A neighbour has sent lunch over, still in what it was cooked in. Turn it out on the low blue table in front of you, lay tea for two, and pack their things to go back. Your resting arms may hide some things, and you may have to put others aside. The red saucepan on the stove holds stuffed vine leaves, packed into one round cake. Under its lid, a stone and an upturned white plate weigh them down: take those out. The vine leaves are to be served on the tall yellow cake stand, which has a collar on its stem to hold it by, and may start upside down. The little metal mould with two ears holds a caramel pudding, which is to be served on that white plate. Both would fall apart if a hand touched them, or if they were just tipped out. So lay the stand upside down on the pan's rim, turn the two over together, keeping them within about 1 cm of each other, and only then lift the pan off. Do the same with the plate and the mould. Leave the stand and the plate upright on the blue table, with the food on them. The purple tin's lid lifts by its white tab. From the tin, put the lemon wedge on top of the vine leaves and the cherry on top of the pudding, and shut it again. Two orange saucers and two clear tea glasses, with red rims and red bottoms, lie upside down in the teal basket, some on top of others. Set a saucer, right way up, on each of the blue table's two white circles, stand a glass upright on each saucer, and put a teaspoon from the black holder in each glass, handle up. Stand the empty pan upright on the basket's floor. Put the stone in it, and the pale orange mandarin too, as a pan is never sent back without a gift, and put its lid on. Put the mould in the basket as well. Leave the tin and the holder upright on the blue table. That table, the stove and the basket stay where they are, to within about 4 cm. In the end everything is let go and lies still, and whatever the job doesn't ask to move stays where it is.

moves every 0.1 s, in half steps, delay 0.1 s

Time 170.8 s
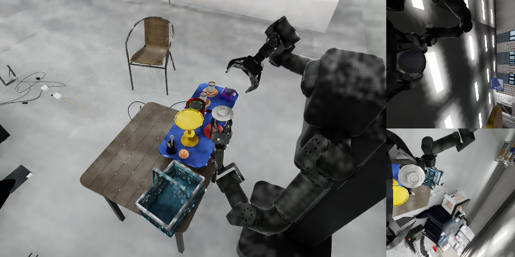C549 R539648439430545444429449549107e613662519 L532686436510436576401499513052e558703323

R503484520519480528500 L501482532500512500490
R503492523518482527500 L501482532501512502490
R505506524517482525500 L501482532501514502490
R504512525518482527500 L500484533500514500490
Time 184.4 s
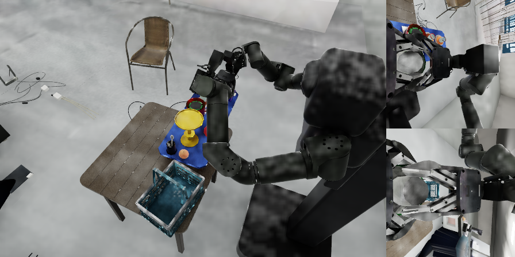C549 R524679455447536423418500557095e621694508 L531670464543563564582503443052e531666357

L500504500
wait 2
L502494499
L500482500
L500466500
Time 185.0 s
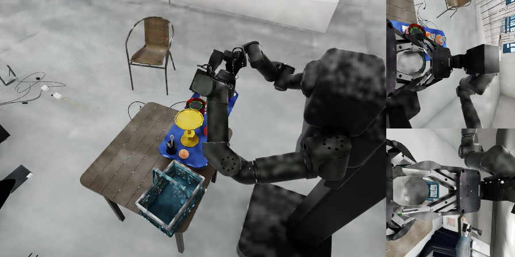C549 R524678455447536423418500557095e621694508 L531670464543564564582502443052e531666358

L500458500
L496454495
L493458490
L485470484
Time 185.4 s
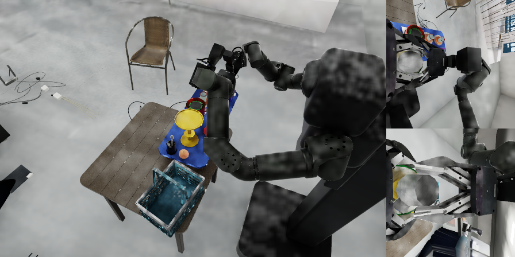C549 R524678455447536423418500557095e621694508 L531662463543564563582502442052e530661358

L480480477
L479486476
L483488478
L485490481
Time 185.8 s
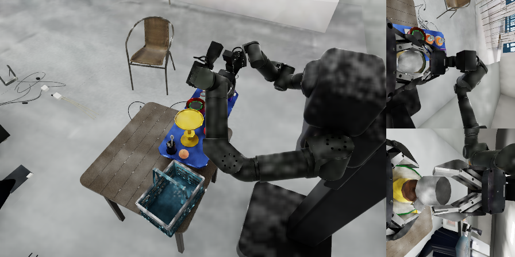C549 R524678455447536423418500557095e621694508 L528659460543564564582502442052e530659356

L487492483
L492494489
L492494489
L492492489
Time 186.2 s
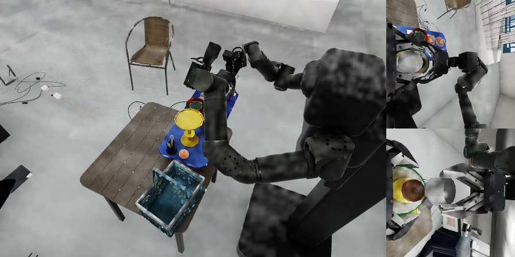C549 R524678455447536423418500557095e621694508 L526659457543564564582502443052e529659354

L492492489
L492494489
L490494487
L490494487
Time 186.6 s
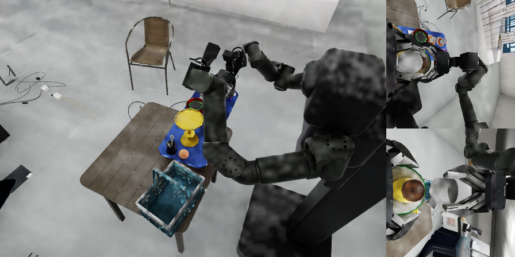C549 R524678455447536423418500557095e621694508 L525658455543564564582502443052e529658353

L494494492
L498496497
L499496498
L499496498
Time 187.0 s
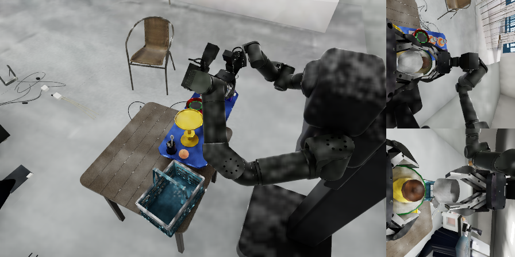C549 R524678455447536423418500557095e622694508 L524658454543564564582502443052e529658352

L499496498
L499496498
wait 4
R502508506500504500490 L494500495497498500490
R503514510500506500490 L490500490497494500490
R507528525500512500490 L477506480494488499490
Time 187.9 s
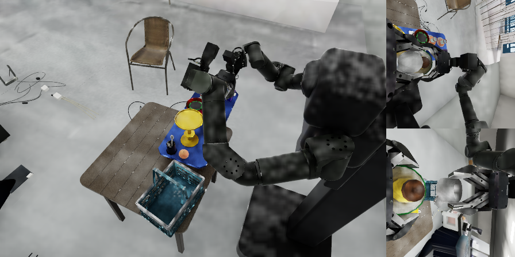C549 R524679456446536424419500558095e623695508 L524657453543564564582502443052e529658351

R509538538500518500490 L471510472494484499490
R512548546500520500490 L465522467493478500490
R514552547500522500490 L462532464490476500490
R513554550500522500490 L465548467489476498490
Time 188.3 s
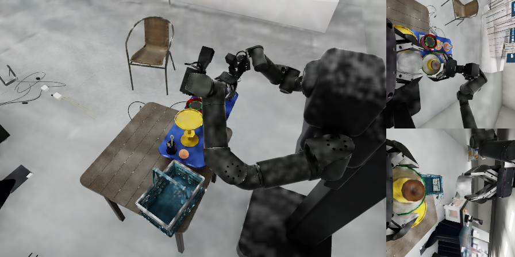C549 R526688465435535433428499569095e633700507 L517660447533568566590499456052e529659346

R515554549499522498490 L468558471492476499490
R515554549500522497490 L474566472492478499490
R515554549499522498490 L474568472490478497490
R515554549500524500490 L475568474490478497490
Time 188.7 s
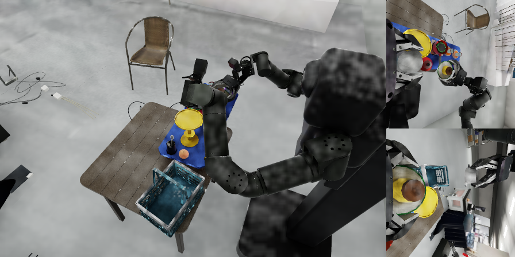C549 R529698474426535443439500579095e644705505 L511672441522572566596496472052e530663341

R515556549500524500490 L475566474490478497490
R515554546499522498490 L475566474490478497490e509520476
R514554547499522498490 L474568472492478499490e509520476
R515554549499522498490 L474568469490478500490
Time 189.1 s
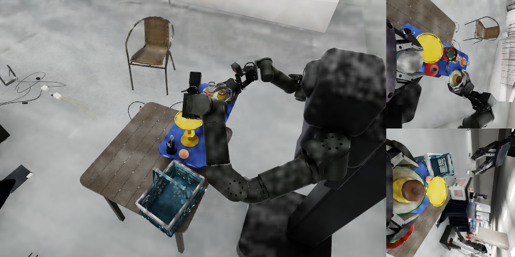C549 R531708485417536456453499588095e654709500 L505684436512575565599495488052e532668337

R515554549499522498490 L478570471490478497490
R515554549499524498490 L478566474490478497490
R514554547497524500490 L475568474490478497490
R515554546497522500490 L476566475492480496490
